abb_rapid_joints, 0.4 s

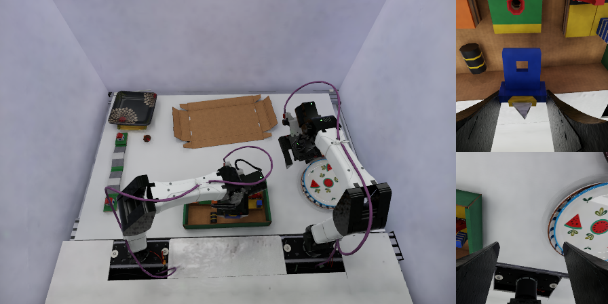R joints 8 85 75 -66 -2 -5, 272 -263 152, 24 7 -97, 23 -97 -1, 73. L joints -71 106 84 -63 -7 -67, 108 -25 85, 15 -4 -99, -5 -100 3, 52. Camera -158 4 953, 51 -2 -86, -3 -100 1
T_ROB_R: MoveAbsJ [8.3,85.5,75.3,-65.8,-2.0,-4.6], vmax, fine, tool0;
T_ROB_R: g_MoveTo 73.2;
T_ROB_L: MoveAbsJ [-70.8,106.0,83.9,-63.4,-7.3,-67.2], vmax, fine, tool0;
T_ROB_L: g_MoveTo 51.6;

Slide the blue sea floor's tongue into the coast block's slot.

T_ROB_R: MoveAbsJ [8.3,85.5,75.4,-65.8,-2.0,-4.6], vmax, fine, tool0;
T_ROB_R: g_MoveTo 72.8;
T_ROB_L: MoveAbsJ [-70.7,107.4,82.2,-61.8,-8.0,-67.6], vmax, fine, tool0;
T_ROB_L: g_MoveTo 10.9;
